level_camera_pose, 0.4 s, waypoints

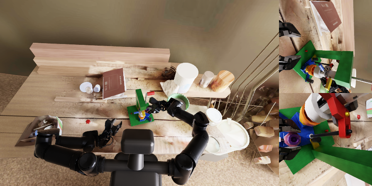R 99 1208 625, -68 72 13, 20 0 98, 36. L -150 1105 468, 37 42 83, 91 0 -41, 47. Camera 1276, 2 83 56, 100 -2 0
R525802406432572513520500598036 L463776367537542583591500459047

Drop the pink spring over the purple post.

R525802406433573514520500598049 L463776367537541583591500459048
